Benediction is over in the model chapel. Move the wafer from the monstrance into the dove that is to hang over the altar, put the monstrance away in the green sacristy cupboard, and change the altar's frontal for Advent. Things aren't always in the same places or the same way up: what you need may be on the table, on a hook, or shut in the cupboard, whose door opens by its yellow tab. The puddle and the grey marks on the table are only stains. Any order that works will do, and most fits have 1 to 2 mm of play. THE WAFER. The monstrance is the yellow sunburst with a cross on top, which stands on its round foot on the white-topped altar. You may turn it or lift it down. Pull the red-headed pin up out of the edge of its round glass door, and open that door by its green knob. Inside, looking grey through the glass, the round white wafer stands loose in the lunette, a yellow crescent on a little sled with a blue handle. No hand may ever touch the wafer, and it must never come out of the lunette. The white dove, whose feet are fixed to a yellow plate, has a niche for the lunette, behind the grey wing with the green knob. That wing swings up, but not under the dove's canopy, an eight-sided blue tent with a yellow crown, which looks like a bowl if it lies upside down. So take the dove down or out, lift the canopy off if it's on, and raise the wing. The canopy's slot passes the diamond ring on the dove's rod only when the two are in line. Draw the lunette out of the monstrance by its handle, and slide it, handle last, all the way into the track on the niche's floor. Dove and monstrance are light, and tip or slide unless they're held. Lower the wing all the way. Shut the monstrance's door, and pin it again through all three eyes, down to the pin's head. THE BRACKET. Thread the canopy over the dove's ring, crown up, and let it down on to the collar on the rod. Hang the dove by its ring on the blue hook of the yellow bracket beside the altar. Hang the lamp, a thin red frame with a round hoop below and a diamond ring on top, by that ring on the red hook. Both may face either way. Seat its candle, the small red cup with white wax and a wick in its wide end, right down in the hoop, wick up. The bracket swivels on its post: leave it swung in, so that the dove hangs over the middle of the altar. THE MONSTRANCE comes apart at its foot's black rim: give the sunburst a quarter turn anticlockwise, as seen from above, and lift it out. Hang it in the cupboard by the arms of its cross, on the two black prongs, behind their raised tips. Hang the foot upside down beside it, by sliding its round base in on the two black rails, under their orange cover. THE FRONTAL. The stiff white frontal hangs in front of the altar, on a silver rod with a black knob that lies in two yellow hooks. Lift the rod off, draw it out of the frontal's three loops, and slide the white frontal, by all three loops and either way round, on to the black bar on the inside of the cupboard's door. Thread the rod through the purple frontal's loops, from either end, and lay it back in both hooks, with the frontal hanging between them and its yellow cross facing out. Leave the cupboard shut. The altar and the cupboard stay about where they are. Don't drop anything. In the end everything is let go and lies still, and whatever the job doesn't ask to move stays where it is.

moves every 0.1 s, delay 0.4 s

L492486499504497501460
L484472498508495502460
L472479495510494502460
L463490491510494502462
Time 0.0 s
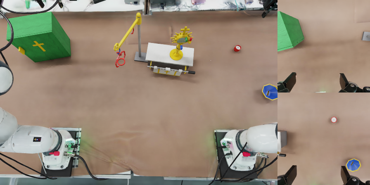C572 R651664392495599489600504495085e641600282 L397652401505599487600494493085e380604295

L457509487509494503478
L455523484507496503485
L464525484505498503500
L465527483505499502500
L465527484505499502500
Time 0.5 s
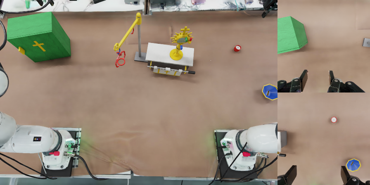C572 R651664392495599489600504495085e641600282 L391647402505600496600495499038e379602290

L462528484506499503500
L459529483506499503500
L459529483506499503500
L459529482506499503500
L471520485505499502500
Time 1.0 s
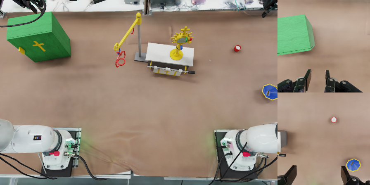C572 R651664392495599489600504495085e641600282 L378657399504600502600496504030e377598280

L471519485505499502500
L470520486505500502500
L465524487506499503500
L471518488505500502500
L470519487505500502500
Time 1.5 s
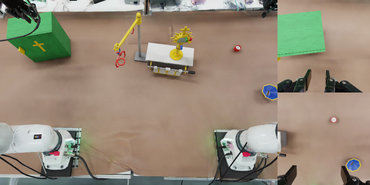C572 R651664392495599489600504495085e641600282 L365667397502600507600497507030e375597273

L469520487505500502500
L465523487506499503500
L462526486506499503500
L461527485506499503500
L465524485505499502500
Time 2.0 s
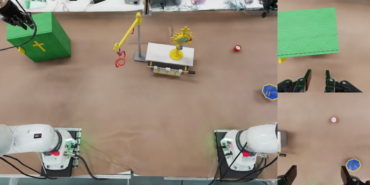C572 R651664392495599489600504495085e641600282 L354677394501599512599498510030e374596269

L466523486505499502500
L466523487506499502500
L472518489505500502500
L471520489505499502500
L470521490506499501500
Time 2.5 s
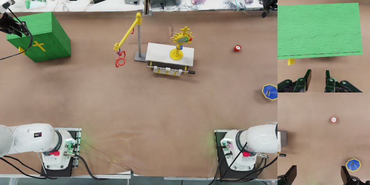C572 R651664392495599489600504495085e641600282 L340688391499598518599499514030e373596267

L477516492505500501500
L476519493505499500500
L475520494505499500500
L473524496505499500500
L472527497505499500500
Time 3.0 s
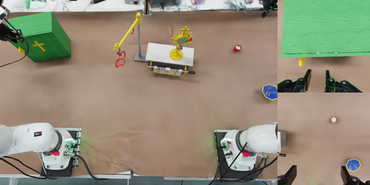C572 R651664392495599489600504495085e641600282 L328696388495597523599501517030e371596267

L479521499504499500500
L483520501503500500500
L488518503
L489516504503500500500
L492512503
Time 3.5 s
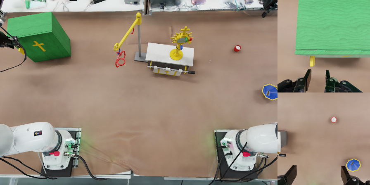C572 R651664392495599489600504495085e641600282 L318705385494596527598500519030e369596268

L494511504
L496510504
L497510504
L498510505
L498510505
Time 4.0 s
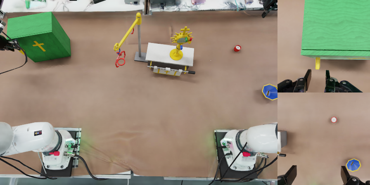C572 R651664392495599489600504495085e641600282 L314711386494595529598500521030e368597273

L498510505
L499508505
L499505505
L500502504
L500500504
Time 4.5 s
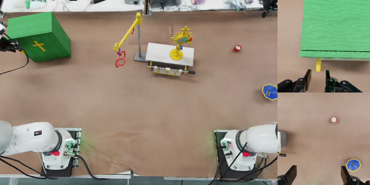C572 R651664392495599489600504495085e641600282 L313715386493595529598500521030e367598275

L500499504
L500499504
L500499504
L500499504
L500499503
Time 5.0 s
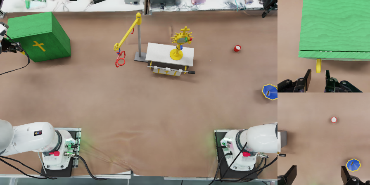C572 R651664392495599489600504495085e641600282 L313717386493595529598500521030e367598277

L501500502
hold
hold
hold
hold
hold
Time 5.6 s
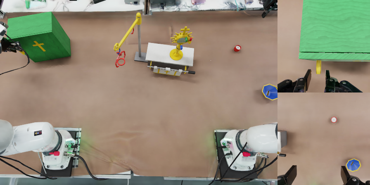C572 R651664392495599489600504495085e641600282 L313716387494595530598500520030e367598277

L500504503
L499507504
L498509504
L498510505
L498509505
L498508506
L497506506
L497503505
L497500505
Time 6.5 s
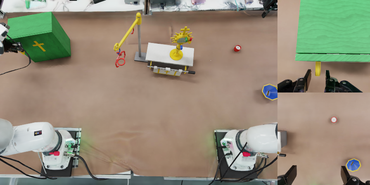C572 R651664392495599489600504495085e641600282 L313719388494595531598500520030e367599279

L498498505
L498497505
L498497504
L498497504
L498497504
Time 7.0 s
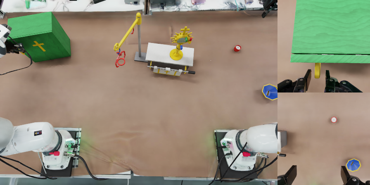C572 R651664392495599489600504495085e641600282 L313721388494595531598500520030e366599281

L498497504
L498497504
L498498503
L499500502
hold
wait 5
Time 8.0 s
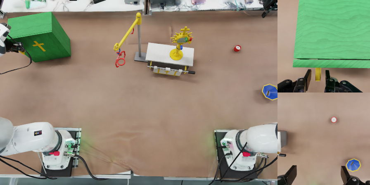C572 R651664392495599489600504495085e641600282 L312721390493595531598500520030e366599282

L500503500
L500505500
L500507501
L500508502
L499509503
L498508503
L498505503
L497503502
L497500502
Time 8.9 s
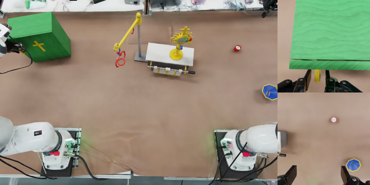C572 R651664392495599489600504495085e641600282 L312723390494595530598500520030e366600283

L497499501
L497499501
L498499501
L498500501
L498500501
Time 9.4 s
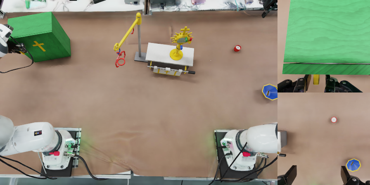C572 R651664392495599489600504495085e641600282 L313725390495595529598499520030e366601285

L498500501
L497500501
L497500501
L498500500
L498500500
L498500500
L498500500
L498500500
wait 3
L500500498
L500500498
L501500498
L501500498
L501500498
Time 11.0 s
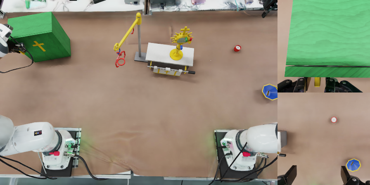C572 R651664392495599489600504495085e641600282 L312724391494595530598500520030e366601285

L501500498
L501500498
L501500498500501500470
L501500498500501500470
L501500498500500500471
L501500499500500500487
L501500499500500500489
L501500499500500500489
L501500499500500500489
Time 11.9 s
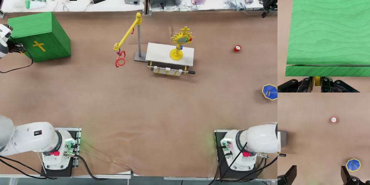C572 R651664392495599489600504495085e641600282 L312725391494595530598500520012e366601285

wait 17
L507499485500493500490
L512499471500486500490
L513499469499485500490
L518499462499482500490
L522499459499480499490
L519499466500483499490
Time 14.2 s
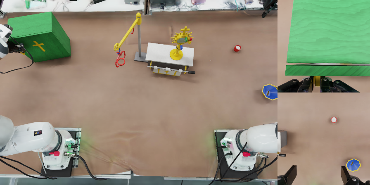C572 R651664392495599489600504495085e641600282 L312725390493595531598500522011e366600284

L523499464500481499490
L526499463500480500490
L523499470500483500490
L527499469500482500490
L530499468500481500490
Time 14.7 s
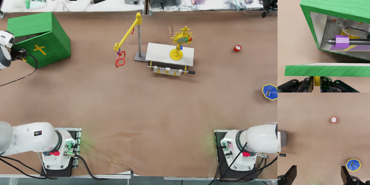C572 R651664392495599489600504495085e641600282 L317725377486595528590500543011e368597273

L526499474500484500490
L531499472499482500490
L534499472499480500490
L530499477499483500490
L534499477499482500490
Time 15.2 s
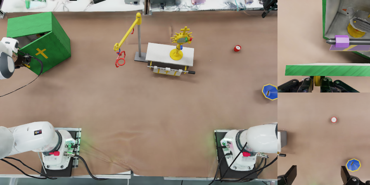C572 R651664392495599489600504495085e641600282 L326725366480595525578500562011e372595262

L537499477499480501490
L531499482499484501490
L535499482499482501490
L537498483500481501490
L532498487500484501490
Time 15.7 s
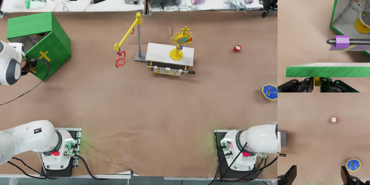C572 R651664392495599489600504495085e641600282 L337725357477595520562499578011e378595253

L537498487500482501490
L542498488499480500490
L536498490499483500490
L540498492499482500490
L543498493499481499490
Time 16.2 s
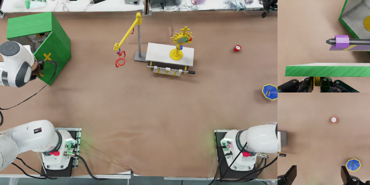C572 R651664392495599489600504495085e641600282 L349725351472595514543500590011e383596246

L537498495499483499490
L539498497499482499490
L538498498498482499490
L538498499498482499490
L529498500497487499490
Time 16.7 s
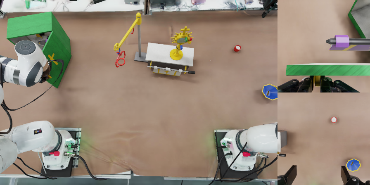C572 R651664392495599489600504495085e641600282 L360725348469595509524499597011e387597243

L526498501496488499490
L524498501496489499490
L524498502496489499490
L523498502496489499490
L521498502496490499490
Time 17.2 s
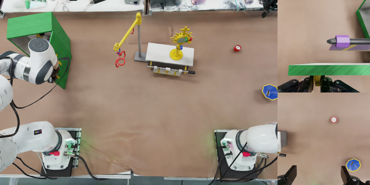C572 R651664392495599489600504495085e641600282 L373725347468595504505497600011e389597244

L520498502497491499490
L519498502497492499490
L519498502497492499490
L518498502497492499490
L516498501497493499490
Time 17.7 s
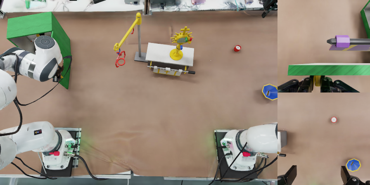C572 R651664392495599489600504495085e641600282 L378725348468595501496497600011e389597247

L513498501497494499490
L511498500497496499490
L510498500497496499490
L510498500497496499490
L510498500497496499490
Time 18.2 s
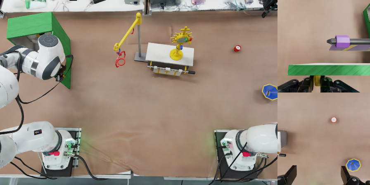C572 R651664392495599489600504495085e641600282 L381725348468595500491497600011e389596248

L510498500497496499490
L510498500497496499490
L509498500497497499490
L507498500497498499490
L505498499
L504498499
L504498499
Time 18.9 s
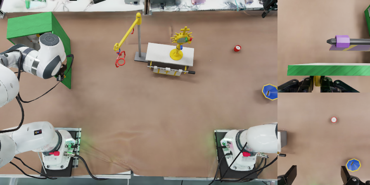C572 R651664392495599489600504495085e641600282 L382725348468595498489498599011e389596249

L503498499
L503498499
L503498499
L503498499
L503498499
L503498499
L503498499
L503498499
L503498499
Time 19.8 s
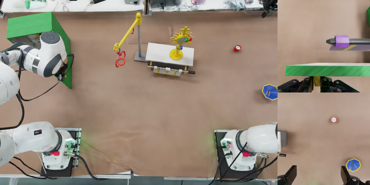C572 R651664392495599489600504495085e641600282 L383725349469595496487500599011e389596251

L503498499
L503498499
L503498499
L503498499
L503498499
L503498499499500500520
L503498499499500500520
L503498499499500500520
L502497503501500499510
L500496506
L498496507
L498496507
L497496507
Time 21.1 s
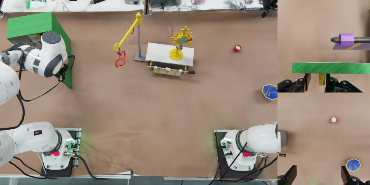C572 R651664392495599489600504495085e641600282 L384725347469595494487502599031e389596251

L497496507
L497496507
L497496507
L497496507
L497496507
L501486507
L505476506
L509468503
L511461499
L507469497
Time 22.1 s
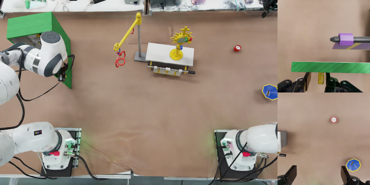C572 R651664392495599489600504495085e641600282 L384725347469595494486501599031e388596251

L503480496
L500490495
L499497494
L499499494
L498499494
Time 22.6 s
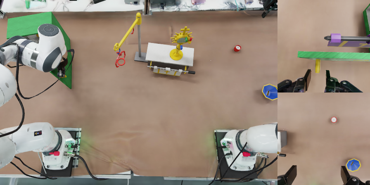C572 R651664392495599489600504495085e641600282 L387715350470595497486499599031e389597247

L498499494
L499499496
L499499496
L499499496
L499499496
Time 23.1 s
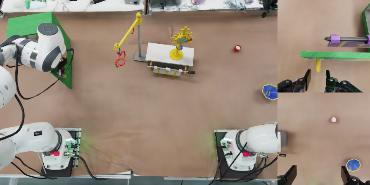C572 R651664392495599489600504495085e641600282 L387714350470595497486499599031e389597245

L499499496
L499499496
L499499497
L499499498
L499499498
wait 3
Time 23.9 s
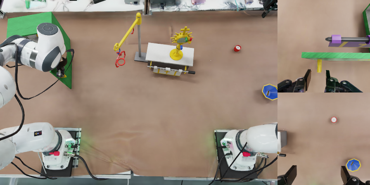C572 R651664392495599489600504495085e641600282 L387714349470595496487500599030e389597245

hold
L506480500
L512462501
L517444503
L520433505
L521431506
L521433507
L521436508
L521438509
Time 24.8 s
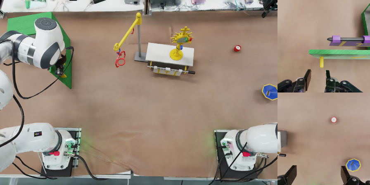C572 R651664392495599489600504495085e641600282 L389707348470595495487501599030e389598241

L521439510
L521439511
L515457510
L510477511
L505494511
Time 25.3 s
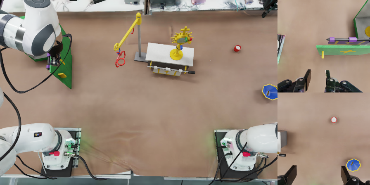C572 R651664392495599489600504495085e641600282 L398679348469595497488499599030e390599234

L503503510
L502505510
L502505510
L502505510
L502504510
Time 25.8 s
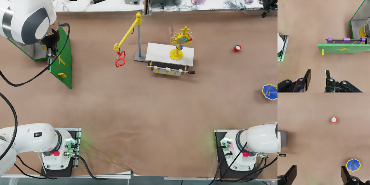C572 R651664392495599489600504495085e641600282 L402665348470595498488498599030e390599235

L502504510
L502504510
L502504510
L502504510
L502503510
L501502509
L500500507
L499499504
L498498501
L497497500
L497497499
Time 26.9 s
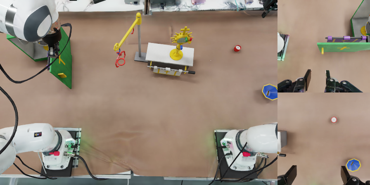C572 R651664392495599489600504495085e641600282 L403666350471595496488501599030e390598238

L497497499
L497498499
L497498499
L497498499
L497498499
L496498499
L494493504502497499500e500500498
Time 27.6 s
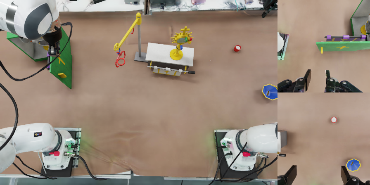C572 R651664392495599489600504495085e641600282 L403667351471596495488501599030e390598239

L485481518506491491500e497500500
L470460538513481479500e492498502
L448436558521472467500e487497503
L421413570529465460500e482497502
L435432551523474470500e486498500
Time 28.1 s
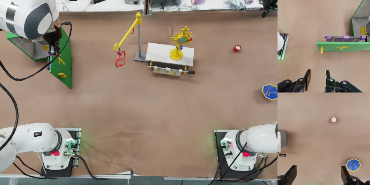C572 R651664392495599489600504495085e641600282 L402666352471596496486500599030e389598240

L422424544526473472500e486499498
L418420537528473474500e487499497
L411416531529472475500e488500496
L422431518523477481500e490500496
L453458508514486488500e493500496
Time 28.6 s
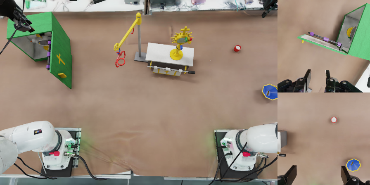C572 R651664392495599489600504495085e641600282 L380643371505598517451488586030e385597241

L484480506508494494500
L502493507504498497500
L506497507503499498500
L505498506503499498500
L503498506503499498500
